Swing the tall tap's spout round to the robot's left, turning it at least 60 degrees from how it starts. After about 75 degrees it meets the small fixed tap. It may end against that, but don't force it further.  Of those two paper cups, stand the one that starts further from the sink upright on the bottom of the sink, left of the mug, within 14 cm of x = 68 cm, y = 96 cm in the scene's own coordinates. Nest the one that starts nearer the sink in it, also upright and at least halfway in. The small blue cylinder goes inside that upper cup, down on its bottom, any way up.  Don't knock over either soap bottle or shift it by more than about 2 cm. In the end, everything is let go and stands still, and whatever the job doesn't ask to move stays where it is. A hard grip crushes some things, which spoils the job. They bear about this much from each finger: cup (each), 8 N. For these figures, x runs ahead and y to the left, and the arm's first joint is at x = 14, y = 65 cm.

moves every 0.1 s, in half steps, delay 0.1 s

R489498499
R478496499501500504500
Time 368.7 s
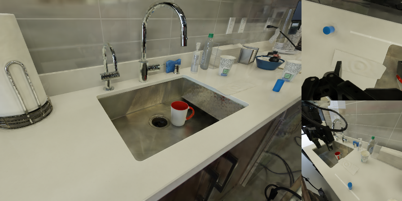C531 R635514400513599505431513428084e658428283

R445492500504500507500
R415486497506500513500
R373480499510500518500
R347474497512500523500
R328468497515500525500
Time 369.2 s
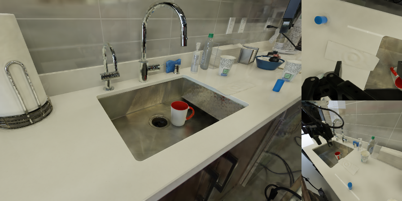C531 R620513400506599508432510427084e658428283

R322464497515502527500
R320462497513502527500
R320462497513502527500
R319464502511502528500
R318466504511502528500
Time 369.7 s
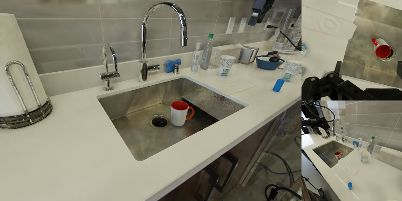C531 R584507398488597519432506427084e657427287

R317470509511502526500
R317472515511502526500
R329478526508502523500
R343484536504502518500
R360492549502504512500
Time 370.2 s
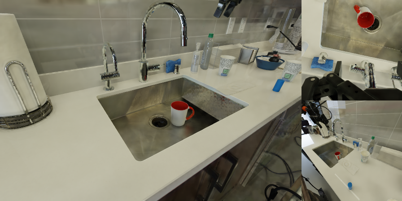C531 R557503399475593526433503426084e651425294

R368496559498504507500
R371502569497504505500
R374504576
R379506579
R385506579
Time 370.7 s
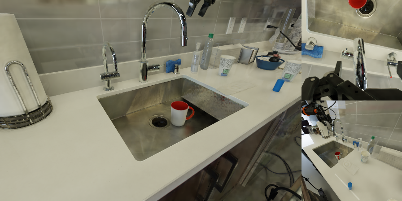C531 R536504408472593526432500427084e639424307

R407504567
R427502554
R453498537
R472494522
R484490514
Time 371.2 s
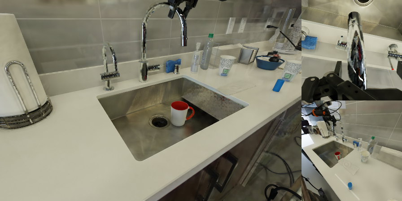C531 R525506416472593525432499427084e630426318

R490488508
R494490506
R496492506
R495496504
hold
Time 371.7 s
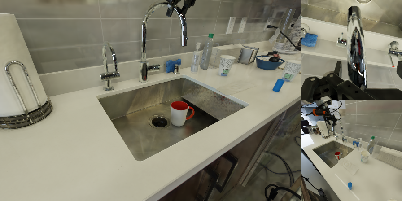C531 R524504417472592526431500427084e629426319

hold
hold
hold
hold
hold
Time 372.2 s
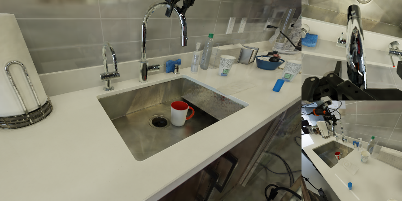C531 R523504417473593526431500428084e628426320

hold
R496498493500502500500
R487498485500506500500
R466498469500512500500
R448500452500518500500
R433500446500528500500
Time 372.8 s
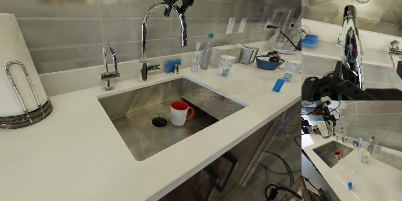C531 R521504414475593528427501431084e627427320

R423500446500536500500
R410500452499542503500
R401502457499546503500
R394502468499548503500
R389502476499550503500
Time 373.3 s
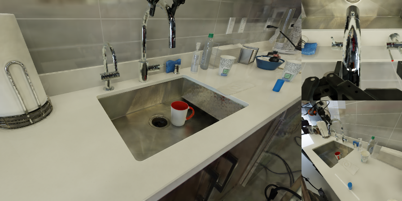C531 R506504404485592535410502456084e618430322

R382504487497550503500
R379504497497550503500
R376504508497548503500
R377506518499548503500
R379506530499544503500
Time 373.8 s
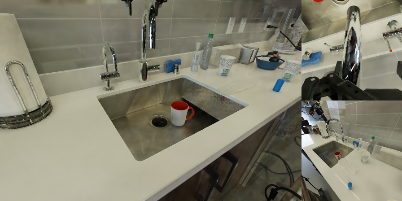C531 R491504402495593537401502484084e604438328

R382506538499544503500
R399506538501532504500
R411504536502524506500
R429494526503512508500
R453494518500504506500
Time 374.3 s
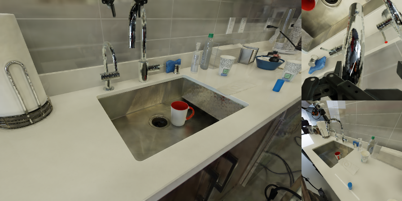C531 R478505406504593537400502506084e586454334

R468496511
R479496507
R485496505
R486498503
R489498499
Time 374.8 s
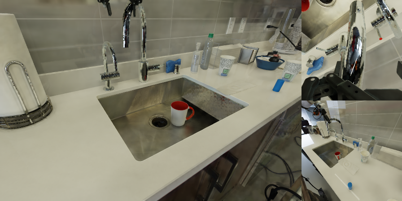C531 R475505407503593538400500508084e582460335

R491500499
R495500497
hold
hold
hold
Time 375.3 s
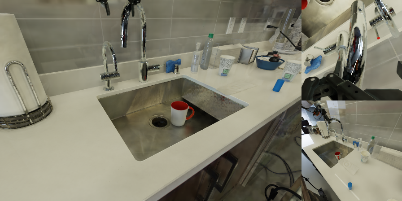C531 R474504408503592538400500506084e581462335

hold
hold
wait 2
R503490495
R503480491
R505450477
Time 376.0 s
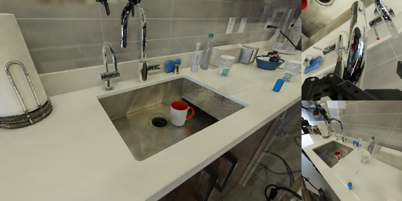C531 R473504407502593537400500505084e581461335

R509422465
R519400458
R526390453
R552410472499504496500e530452482
R575434492499506496500e561420486
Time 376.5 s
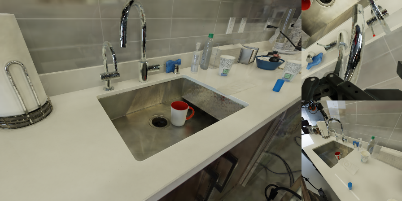C531 R475488401500593538400498505084e582459333

R615466520499510496500
R652488537498512494500
R680502545498514494500
R701510540498514494500
R714528527498514494500
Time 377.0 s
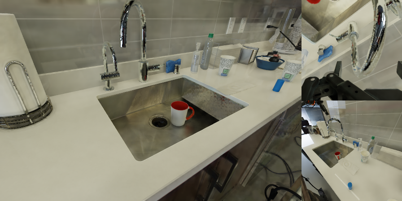C531 R493479411501592538401497511084e596445331

R717546518497512492500
R719564511499512492500
R714570508502512493500
R706570504504512494500
R700568500505514496500
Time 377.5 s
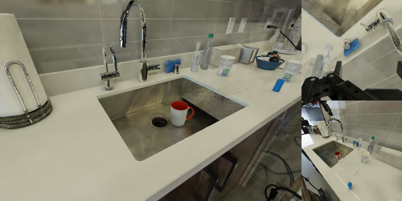C531 R527484421508592537402501521084e618430325

R697572497508514497500
R693574496509514497500
R691578497511514496500
R687580498511514496500
R683580498512514498500
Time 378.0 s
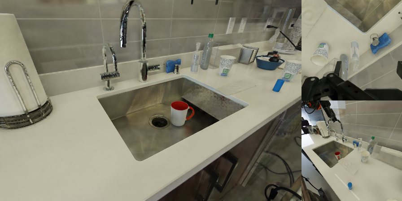C531 R560496426514592537405502531084e635425315

R681578498514516497500
R678576497514516497500
R675574498514516497500
R672572497514516497500
R670570498514516497500
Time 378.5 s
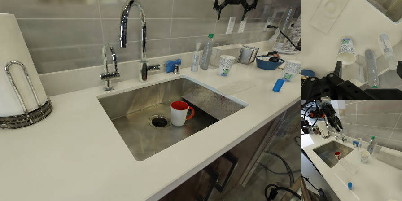C531 R593508431519590539409502541084e645424308

R668568498514516497500
R666566499512516498500
R664564498512518498500
R662560498511518496500
R660558499509518497500
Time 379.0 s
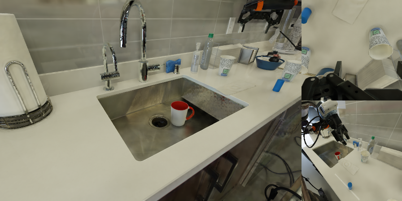C531 R626519436526588541414502551084e651424305

R658554499509518497500
R657552502508518497500
R656552506508520497500
R656554511508520497500
R654556513505518496500
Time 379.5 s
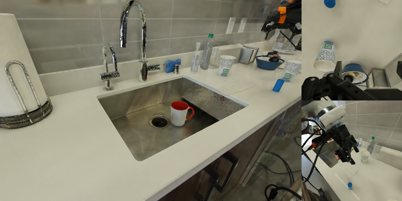C531 R659527438532586540422500563084e652424306

R654558518505518496500
R653558522504518494500
R644570534504516494500
R635584543504514492500
R605596549502506493500
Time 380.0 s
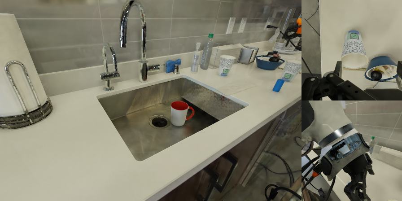C531 R690536441538585537432498573084e652426318

R579604552500502494500
R544590544
R520574535
R502548525
R492528515
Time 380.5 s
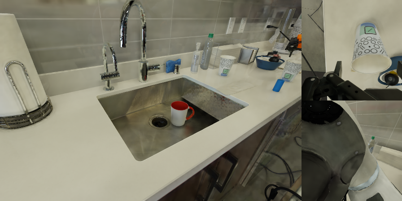C531 R703549448541584536432502574084e649430335

R487516506
R485512501
R484512497
R485512494
R487512494
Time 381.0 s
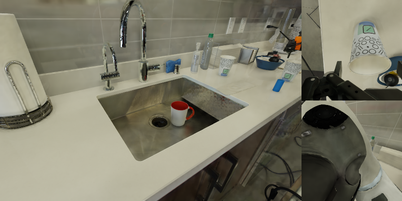C531 R702550449541583537433501574084e648431338

R489510493
R491506492
R496502495
R499498496
R501496497
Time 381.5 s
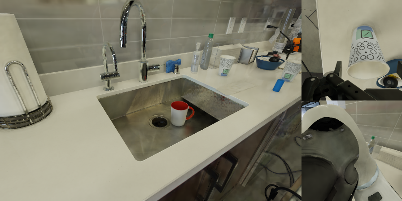C531 R701552449540584537433500574084e648431339

R499496498
R499496498
R499496498
R499496498
R499496498
R499496498
R499496498
hold
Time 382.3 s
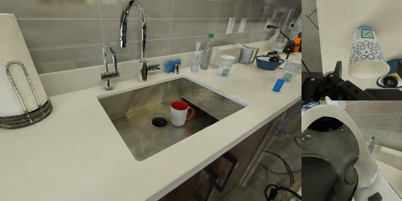C531 R701551449540584537432500574084e648431338

hold
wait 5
R504508505
R506516511
R511536521
R517554532
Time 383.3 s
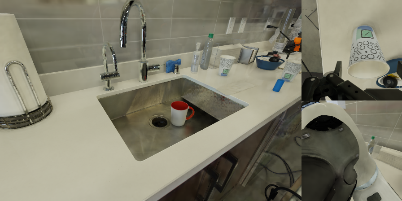C531 R701552448540584537432500574084e648432340

R525570542
R532580552
R534576556
R531570555
R525558551
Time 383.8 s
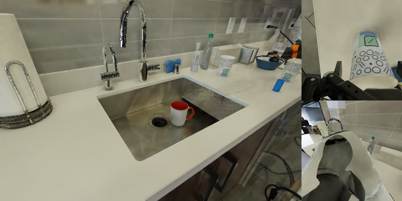C531 R705562451540584536432501573084e648436348

R522546547
R517532539
R513522533
R510516528
R506512525
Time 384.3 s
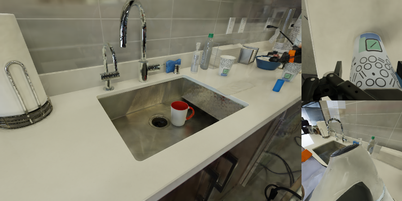C531 R707566454540584536432502573084e648440354

R505512526
R504512524
R505512521
R505512515
R503508509
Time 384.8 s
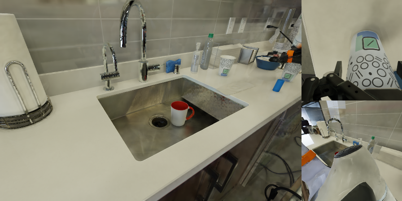C531 R707567456540584537433500574084e648441356

R503502503
hold
R499494496
R499494496
R498494494
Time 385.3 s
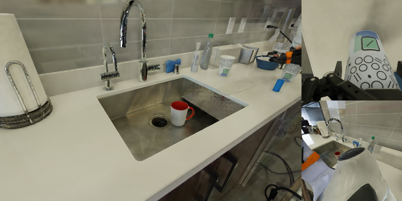C531 R708568457541584537433500574084e648443357

R498496494
R498496494
R498496494
R498496494
R498496494
R498496494
R498498494
R498498494
R497500492
R498500494
R499500496
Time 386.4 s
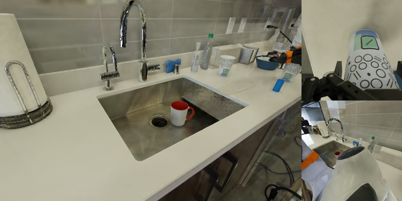C531 R707568457540584537432500574084e648442357

hold
hold
hold
R503504501500500500494
R503506503500500500494
R503506503
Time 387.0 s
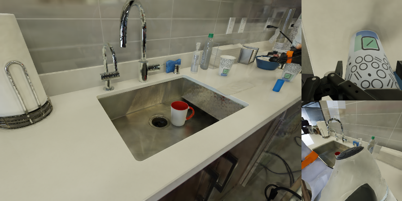C531 R707568457540584537432500574078e648442357

R503506503
R508502506
R511498509
R515494514
R518486521
R514468523
